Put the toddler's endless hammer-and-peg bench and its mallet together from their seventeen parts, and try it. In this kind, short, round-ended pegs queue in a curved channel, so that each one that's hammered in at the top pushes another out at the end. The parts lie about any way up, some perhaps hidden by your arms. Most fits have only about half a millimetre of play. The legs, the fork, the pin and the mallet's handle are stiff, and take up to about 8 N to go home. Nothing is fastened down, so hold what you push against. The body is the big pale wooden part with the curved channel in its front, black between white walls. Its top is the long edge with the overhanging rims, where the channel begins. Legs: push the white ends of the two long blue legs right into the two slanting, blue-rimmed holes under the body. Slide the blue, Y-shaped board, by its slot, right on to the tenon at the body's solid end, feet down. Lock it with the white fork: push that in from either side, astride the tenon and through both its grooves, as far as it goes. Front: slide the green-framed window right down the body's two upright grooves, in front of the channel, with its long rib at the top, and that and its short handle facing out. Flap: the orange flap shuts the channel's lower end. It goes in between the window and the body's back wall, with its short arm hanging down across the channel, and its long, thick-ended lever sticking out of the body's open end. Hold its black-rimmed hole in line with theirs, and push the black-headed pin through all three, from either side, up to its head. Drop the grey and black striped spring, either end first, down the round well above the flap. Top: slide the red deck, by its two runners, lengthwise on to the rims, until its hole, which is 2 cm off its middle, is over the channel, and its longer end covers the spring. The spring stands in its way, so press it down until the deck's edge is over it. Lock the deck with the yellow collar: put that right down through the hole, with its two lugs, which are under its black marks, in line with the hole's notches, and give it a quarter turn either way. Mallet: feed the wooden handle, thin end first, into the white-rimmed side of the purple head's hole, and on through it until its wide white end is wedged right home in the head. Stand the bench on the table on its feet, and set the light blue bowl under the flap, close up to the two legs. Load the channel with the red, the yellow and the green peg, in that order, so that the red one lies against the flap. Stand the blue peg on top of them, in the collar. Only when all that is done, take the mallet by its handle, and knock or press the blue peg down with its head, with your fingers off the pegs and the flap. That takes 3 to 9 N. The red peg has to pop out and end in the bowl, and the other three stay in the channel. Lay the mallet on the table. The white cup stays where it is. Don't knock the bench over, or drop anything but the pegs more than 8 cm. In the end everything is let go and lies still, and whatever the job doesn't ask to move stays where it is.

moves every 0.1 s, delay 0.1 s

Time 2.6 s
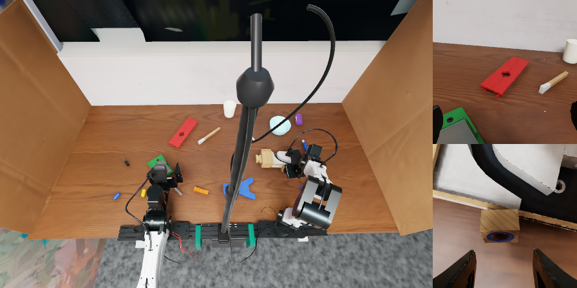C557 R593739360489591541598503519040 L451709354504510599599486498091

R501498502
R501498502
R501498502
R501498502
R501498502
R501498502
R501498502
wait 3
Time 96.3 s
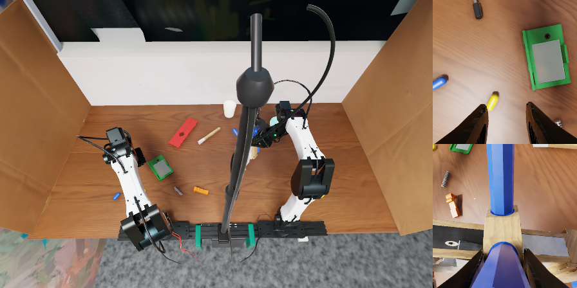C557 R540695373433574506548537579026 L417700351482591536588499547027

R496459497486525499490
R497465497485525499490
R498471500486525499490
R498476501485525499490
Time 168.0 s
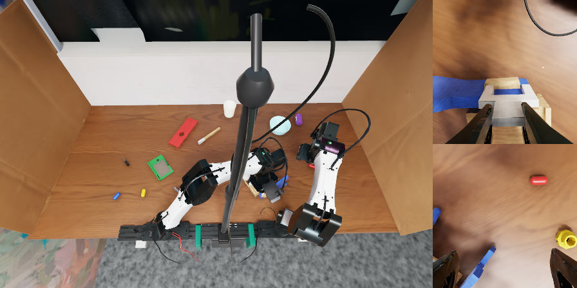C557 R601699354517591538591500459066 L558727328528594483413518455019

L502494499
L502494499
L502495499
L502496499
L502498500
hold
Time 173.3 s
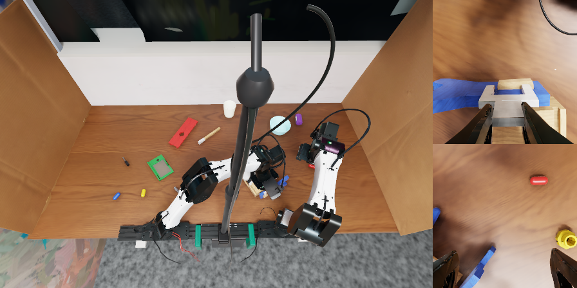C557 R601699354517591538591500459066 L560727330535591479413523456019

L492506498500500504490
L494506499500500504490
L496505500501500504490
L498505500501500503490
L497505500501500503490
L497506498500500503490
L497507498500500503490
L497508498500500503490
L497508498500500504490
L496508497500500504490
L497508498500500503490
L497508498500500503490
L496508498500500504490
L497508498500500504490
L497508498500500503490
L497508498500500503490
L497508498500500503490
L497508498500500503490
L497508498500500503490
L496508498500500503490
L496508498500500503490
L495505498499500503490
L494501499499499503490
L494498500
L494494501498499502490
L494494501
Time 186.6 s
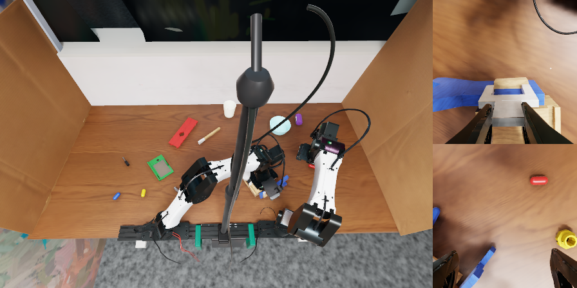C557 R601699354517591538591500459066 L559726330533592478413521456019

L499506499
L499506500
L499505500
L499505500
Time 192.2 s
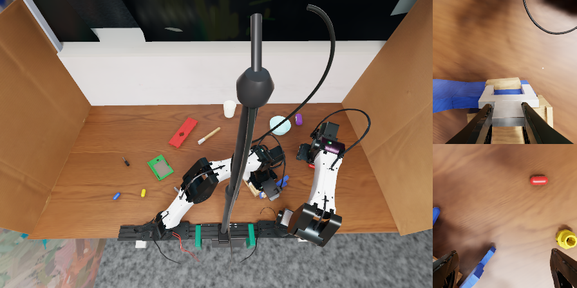C557 R601699354517591538591500459066 L558727329530593477412518456019

L503490502500499497490
L503490502501499497490
L502492502500499497490
L501493501
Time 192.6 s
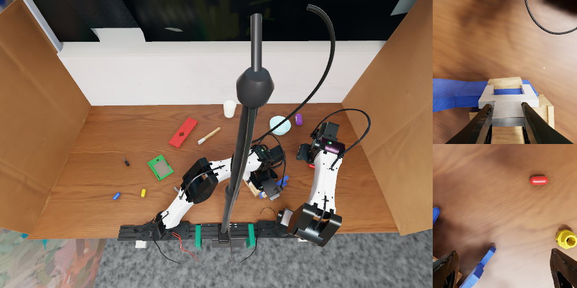C557 R601699354517591538591500459066 L558727329530593477412518456019

L501493501
L501493501
L501493500
L501494500
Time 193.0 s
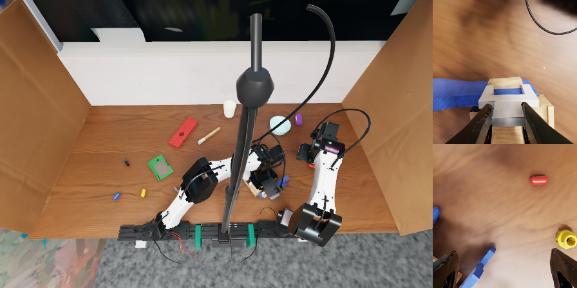C557 R601699354517591538591500459066 L558726329531592477412518456019

L501495500
hold
hold
hold
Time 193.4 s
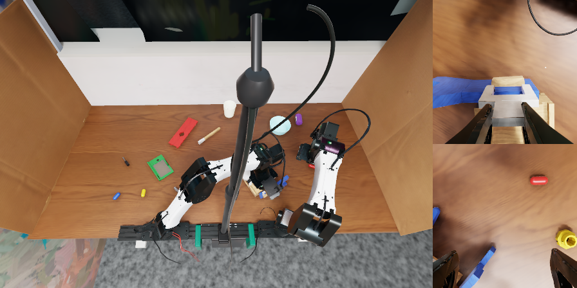C557 R601699354517591538591500459066 L559724329533592478413520455019

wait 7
L499498500
L498494500
L499494500
L499494500
L500497495502501501490
L501499490503501502490
L500499491503501503490
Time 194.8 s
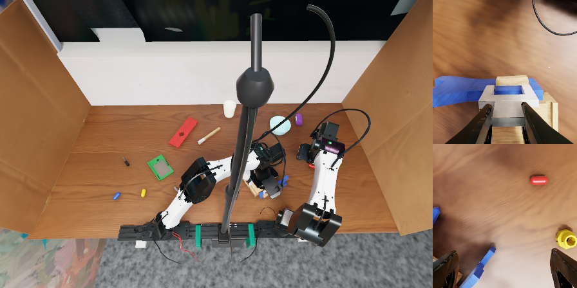C557 R601699354517591538591500459066 L559723330533592479413521455019

L498499493502500503490
L499502495
L500504497
L499507496
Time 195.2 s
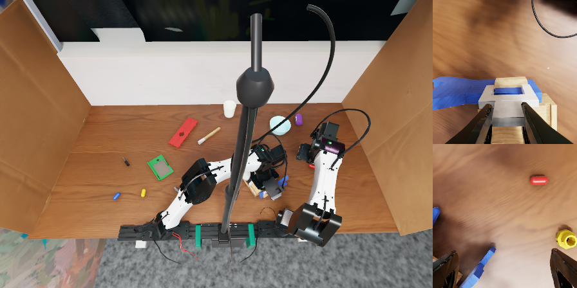C557 R601699354517591538591500459066 L559724329532593480413520455019

L500509496
L499509495
L497510494500501503490
L495511497500502503490
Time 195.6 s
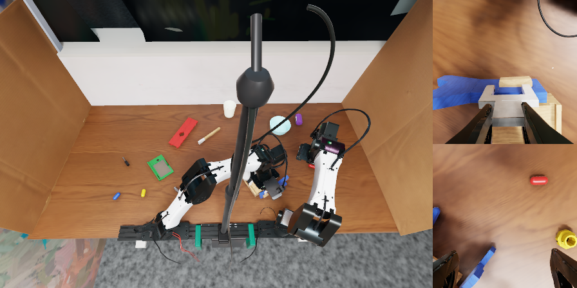C557 R601699354517591538591500459066 L560724330534592481413522455019

L494513499499502503490
L494513499499502503490
L494512496499502503490
L494512496499502503490
L494512496499502503490
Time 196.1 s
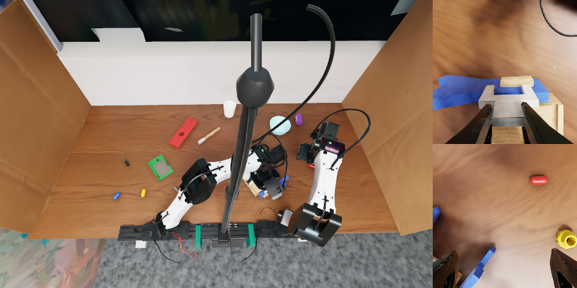C557 R601699354517591538591500459066 L560724330534592481414522455019

L495510497499502503490
L495510497499502503490
L496509497499502503490
L496508497499502503490
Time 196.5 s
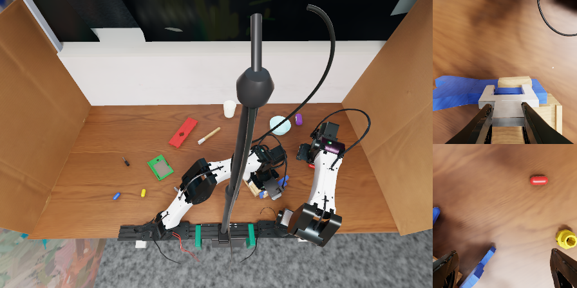C557 R601699354517591538591500459066 L560725329533592481413522456019

L497507498
L497507498
L498506498
L499506498
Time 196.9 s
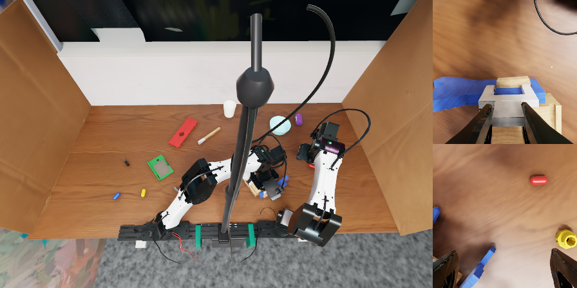C557 R601699354517591538591500459066 L560725329532593481412522457019

L499505499
L500504499
L500502500
hold
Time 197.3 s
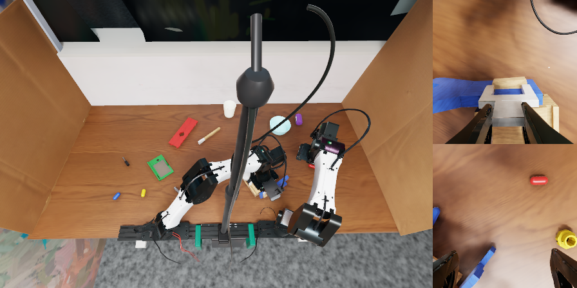C557 R601699354517591538591500459066 L559726329531593480412520457019

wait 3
L500503500499500499490
L500507499
L499507498
L499505499
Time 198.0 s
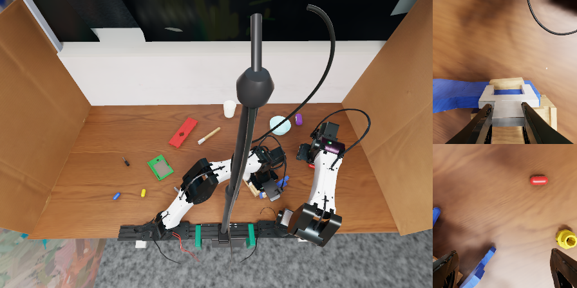C557 R601699354517591538591500459066 L559727329531593479412519457019

L499505499
L499505500
L499505500
L499505500
L499505500
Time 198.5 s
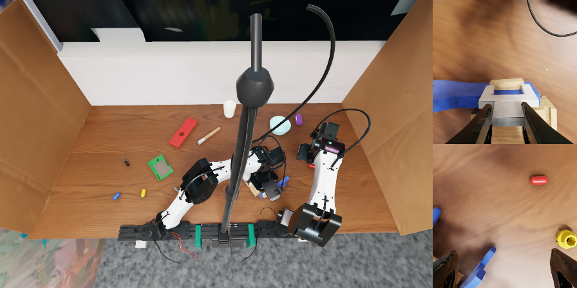C557 R601699354517591538591500459066 L559727329531593479412520457019

L499505500
L499505500
L499505500
L499505500
L499505500
L499505500
L500505500501500501490
L501506500503500502490
L502505502503500502490
L502504504503499502490
L503504505503499501490
L504503505503499501490
L503503504503500501490
L502503504504500501490
L500504503504500501490
L499505503503499501490
L500505502503499501490
L501506502503499502490
L502507502503500502490
L502507502503500502490
L502507502503500501490
L502507502503500502490
L502508502503499502490
L502507502503499502490
L502507501503500501490
L502507501503500501490
L502507501503500501490
L502507501
L502507501
L502507501
L502507501
L502507501
L502507501
L501504502502499501490
L500501502
L500498502501499500490
L499494502
L499495502
L500495503
L500495503
L499495503
L500495503
L500495503
L500495503
L501495503
L501495503
L501495503
L501495502
L501495501
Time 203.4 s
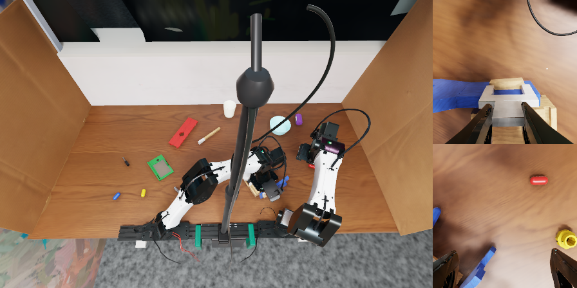C557 R601699354517591538591500459066 L559727329531593480412520457019

L502495501
L502496500
L502496500
L500498500
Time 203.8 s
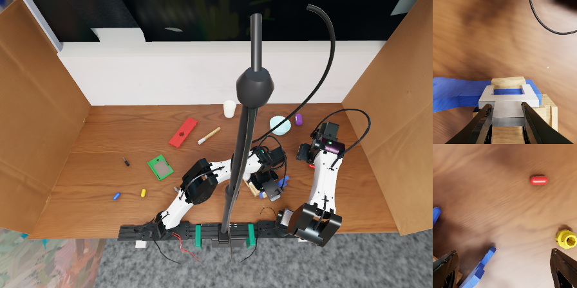C557 R601699354517591538591500459066 L559727329531593481412520457019

L500498500
L500498500
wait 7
L500497498
L500496497499500500490
L501494496
L502493496
L502495496
L502496497
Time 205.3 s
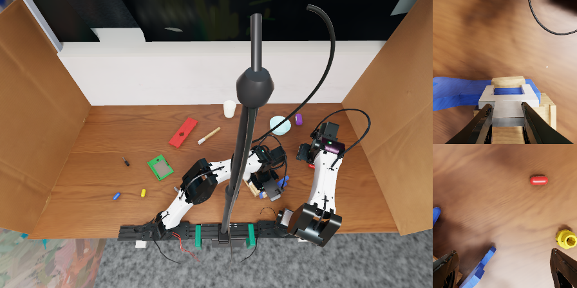C557 R601699354517591538591500459066 L559726329531593481412520456019

L501497497
L501497497
L501497497
L501497498
L501497498
L501497498
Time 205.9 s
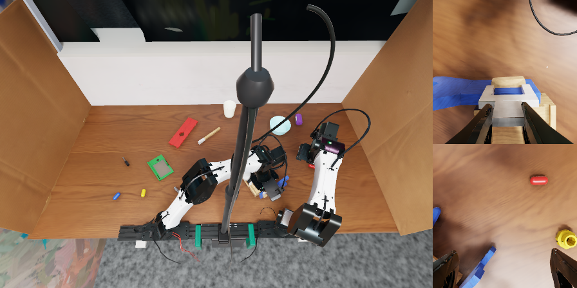C557 R601699354517591538591500459066 L559726329531593481412520456019

L501497498
L501498498
L501499498
L501500498
hold
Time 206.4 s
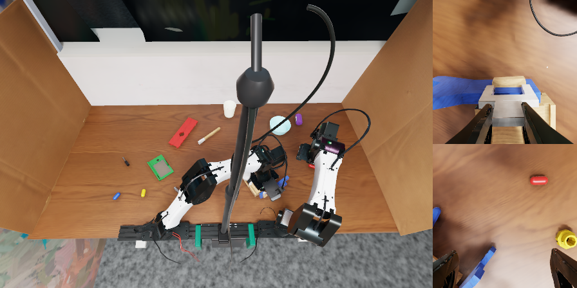C557 R601699354517591538591500459066 L559725328531593480412520456019

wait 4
L499493501
R499499501 L499485502500498501490
L496482511500493500490
L493483519500489500490
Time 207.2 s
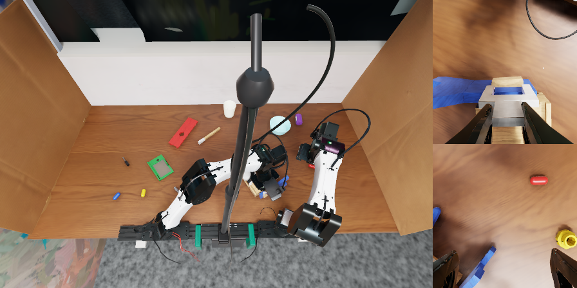C557 R601699354517591538591500459066 L559721328531593480413520455019

R500499500501503501500 L483485530500482502490
R501499500501507502500 L476484543500475502490
R489503501500515507525 L464482554500468502490
R478507502499521511525 L455482559499464503490
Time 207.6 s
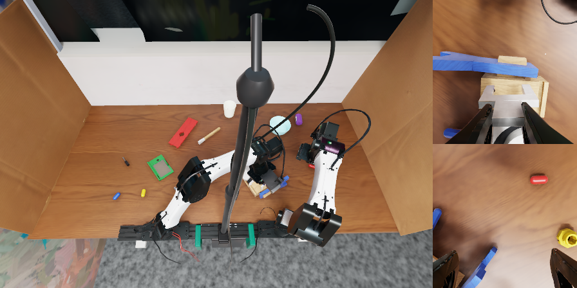C557 R601699354516591538589503455078 L554714338535592486424520438019

R464511501497526513512 L444487559498461505490
R458513500495530514500 L439493557497460506490
R455517496493532512500 L434498552496459506490
R456520493493533510500 L432498548495459505490
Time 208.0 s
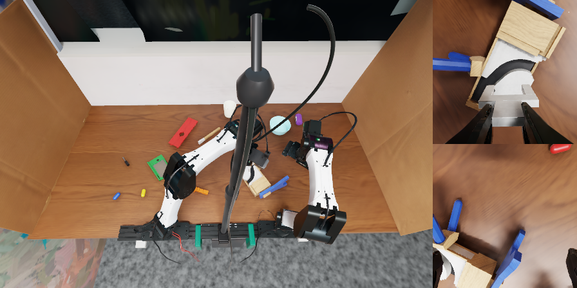C557 R585703354510595528577510438090 L536706356538593499455518412019

R458526489493533507500 L430498543495459504490
R459533483492533504500 L429497539496459504490
R463542477491532501500 L428499532495459504490
R466545474492530498500 L426500528495459504490
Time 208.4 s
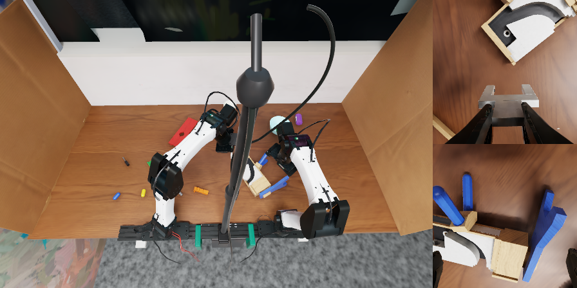C557 R569712350509598518559509420090 L515701369536592512496515401019

R474546473494524495500 L425502523495459503490
R479546474496517493500 L425502520495459503490
R493544482497509494500 L425503514495459502490
R504542490497503495500 L425503510495459501490
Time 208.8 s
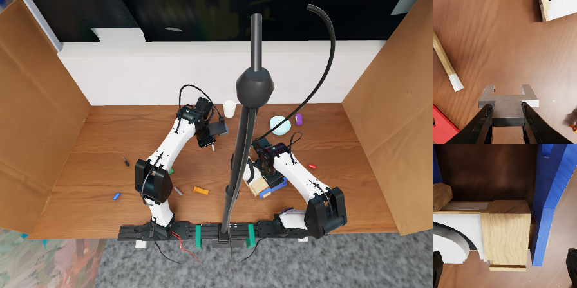C557 R559726342514598510547502412090 L492697376530592524537512408019

R509528494498500495500 L425504504495459501490
R508515494498499495500 L426505501495459501490
R507506497499499496500 L428506495495459500490
R506505498499499497500 L429507492495459500490
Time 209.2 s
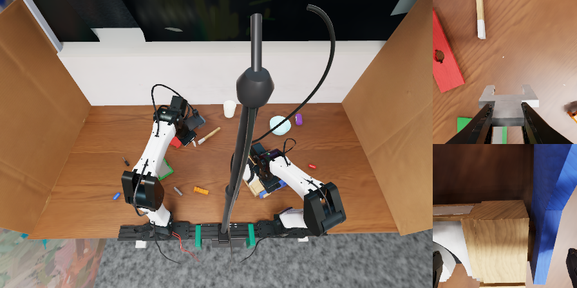C557 R560732341516598508546500411090 L470694377521592534572509431019

R506505498499499497500 L431508487495459499490
R505505498499499497500 L432508484496459499490
R504504498499499497500 L434509479496459499490
R503502499 L436510476496459499490
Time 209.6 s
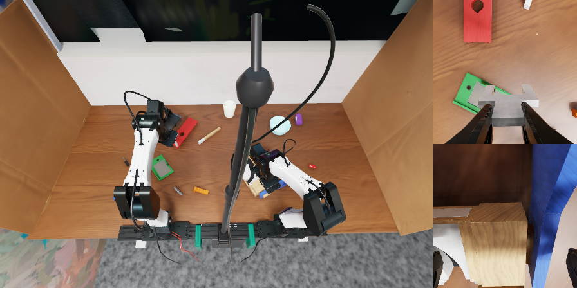C557 R561733340517598508546499411090 L450691372509591540594505466019

R502501499 L439511472496459498490
L441512470496459498490
L444513467496459498490
L447514465497460498490
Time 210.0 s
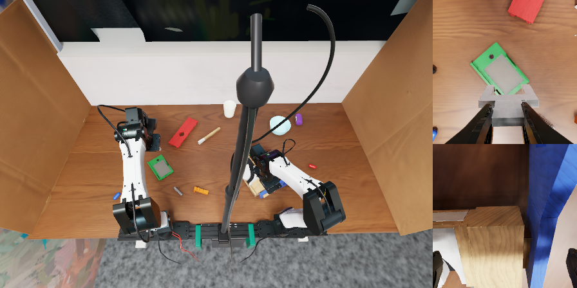C557 R561733340519598508547498412090 L433690364497590543600500507019

L453517464497463498490
L458519466497467498490
L469528474496477499490
L477536482495485500490
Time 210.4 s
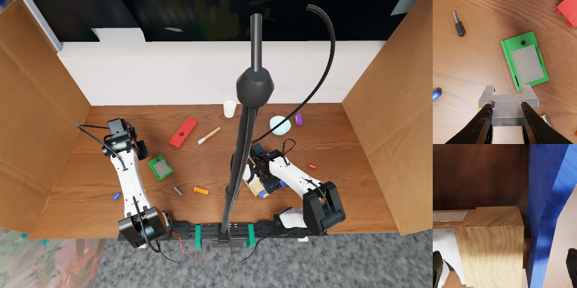C557 R561733340519598508547498412090 L421692354485590542592496540019

L485531489494492501490
L489522492494495501490
L490514495496496502490
L490513496496496502490
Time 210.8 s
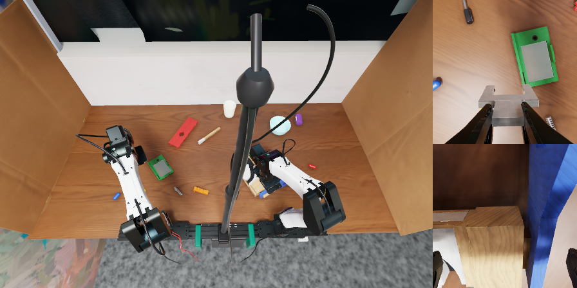C557 R561733340519598508547498412090 L420696352485590540590496543019

L490513496496497502490
L490513496495497502490
L492511497495498502490
L495508499497499501490
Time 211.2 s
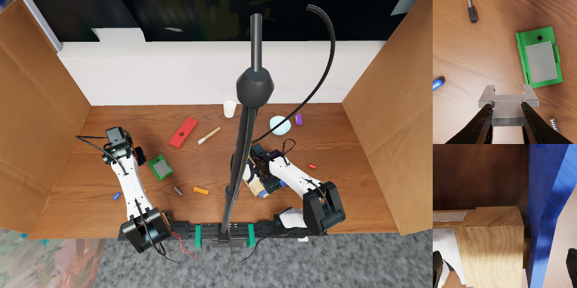C557 R561733340519598508547498412090 L419698351482591539589498546019

L497507500
L499504500
hold
hold
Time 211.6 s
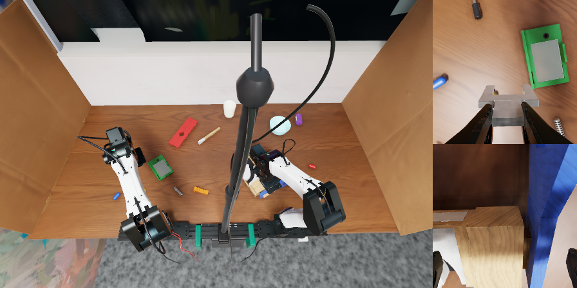C557 R561733340519598508547498412090 L418700351482591537589499546019

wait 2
R501507501
R503513502
R503517501
R503517500499499499500
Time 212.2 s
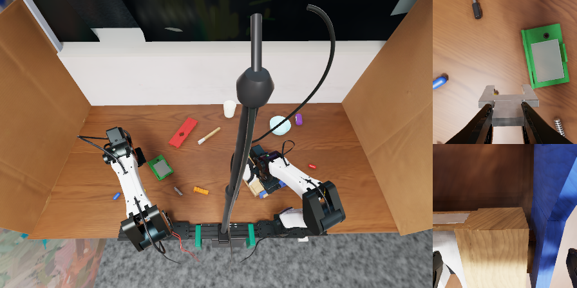C557 R561736341518598509547500412090 L418700351482591537589499546019

R503511499
R503505499
R503502500
R502501501
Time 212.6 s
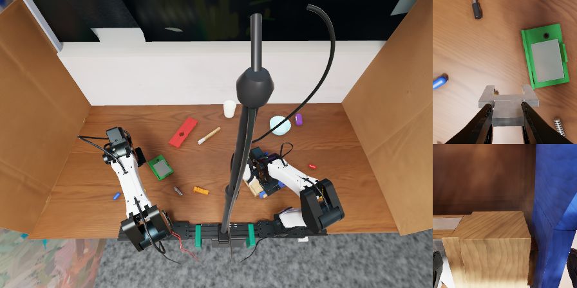C557 R561739340518598508548499412090 L418700351482591537589499546019

R502501501
R502501501
R502501501
R502501501
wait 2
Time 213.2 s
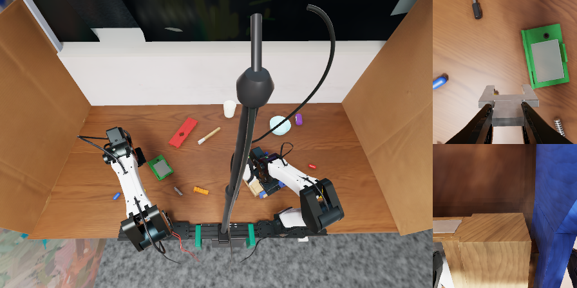C557 R562739341519598508548498412090 L418700351482591537589499546019

hold
hold
R500500500500500500474
R500500500500500500474
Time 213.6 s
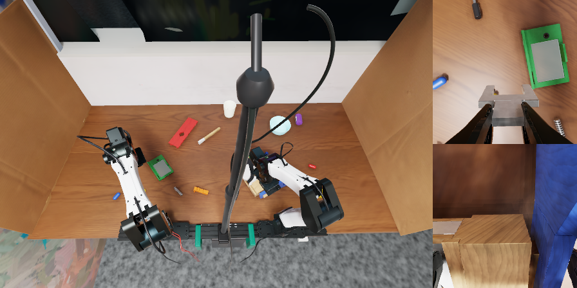C557 R562739341519598508548498412077 L418700351482591537589499546019

R500500500500500500487
R500500499500500500493
R500500499500500500494
R500500499500500500494
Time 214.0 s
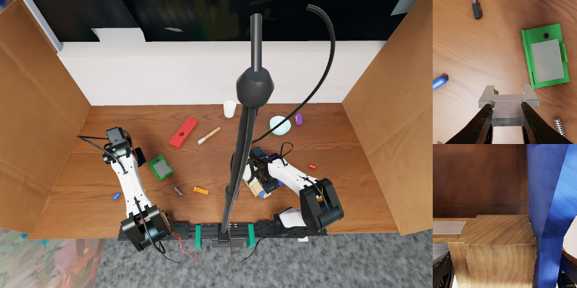C557 R562739341519598509548499412070 L418700351482591537589499546019

R500500499500500500504
hold
hold
hold
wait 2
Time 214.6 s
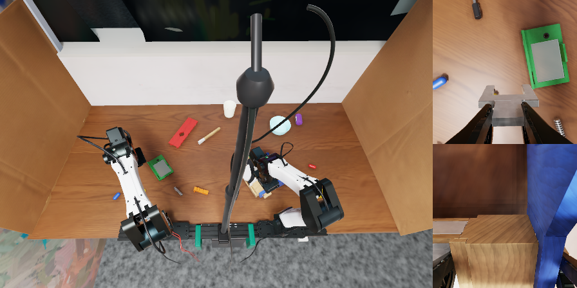C557 R562739341519598509548499412068 L418700351482591537589499546019

R499500500500500500516
R499500500500500500516
R499499501500500501510
hold
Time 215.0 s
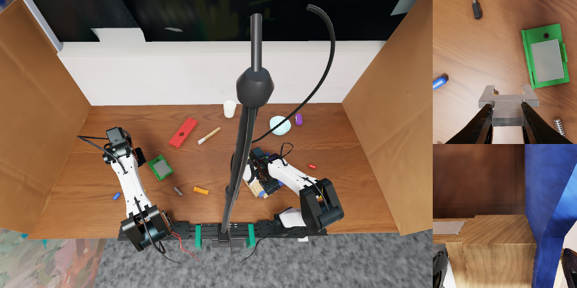C557 R562739340519598508548498412083 L418700351482591537589499546019

hold
R499499501
R496488499 L509500508498510501490
R493476497500499501500 L518499517497521503490
R492461503501492502500 L529497527497532504490
R491451512503486504500 L537493532498537504490
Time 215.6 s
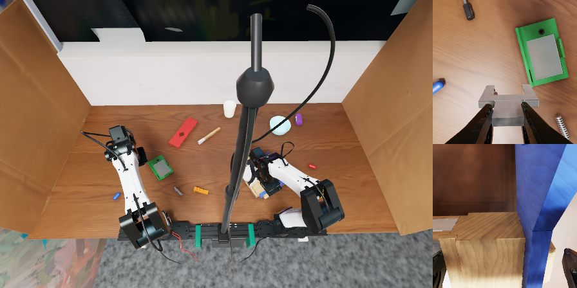C557 R563735338521598505548494413084 L422701355486593535595502532019

R500447523504477505500 L545491533499540504490
R510446530504470506500 L549492532499541503490
R523448532506468505500 L553494528499541503490
R530450530508466504500 L556495525499541503490
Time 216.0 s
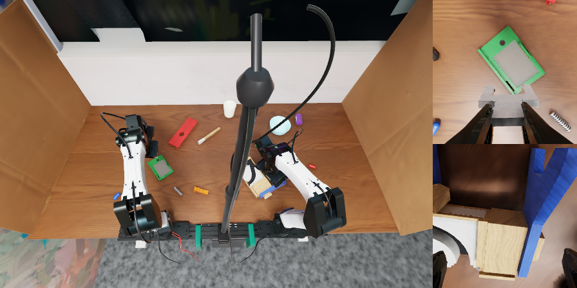C557 R567719345514598511565499424084 L436700366498593537599506490019

R536455525510466501500 L559496520500541503490
R538459522511466498500 L560496518500540503490
R541465516511468494500 L563496514500540503490
R543468514511470492500 L564497511500541502490
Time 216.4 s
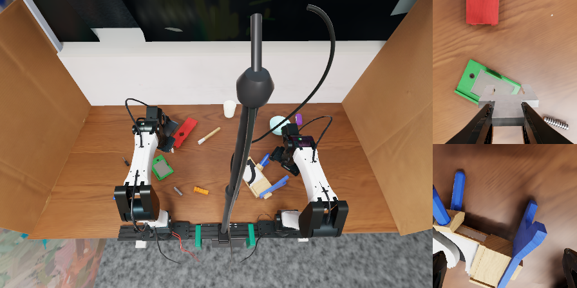C557 R581708351510597521581504442084 L455700373509594534586510449019

R543472511512474490500 L566499506500541502490
R541473509512477489500 L567499503501541502490
R535476505510485491500 L569500497501541501490
R531478503509493493500 L569500493501540501490
